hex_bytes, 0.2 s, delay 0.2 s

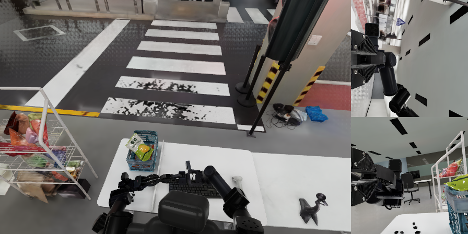R -69 1100 496, -100 0 -4, 1 99 -12, 9. L -100 1094 493, 94 -34 8, 4 -12 -99, 16. Camera 1332, 1 72 69, 100 -2 0

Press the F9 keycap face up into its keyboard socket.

80C8207016DE7146E1FFF8347FF7218806C27FCB05
